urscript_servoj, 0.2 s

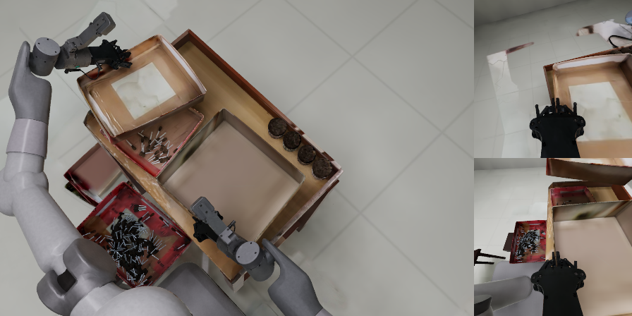R joints 73 22 -96 -107 68 31 6, 273 197 130, -4 78 -63, 100 5 0, 3. L joints -17 71 -7 -50 -24 26 -62, 451 681 192, 76 -12 -64, -20 -98 -6, 3. Camera 173 -54 1351, 23 23 -95, 71 -70 0
servoj([1.2759, 0.3755, -1.6694, -1.8692, 1.1892, 0.5478, 0.1058]) # right
rq_move(244) # right
servoj([-0.2928, 1.2450, -0.1239, -0.8796, -0.4195, 0.4571, -1.0796]) # left
rq_move(246) # left

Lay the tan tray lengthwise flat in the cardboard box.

servoj([1.2290, 0.3578, -1.7223, -1.8162, 1.1291, 0.4855, 0.1164]) # right
rq_move(255) # right
rq_move(255) # left
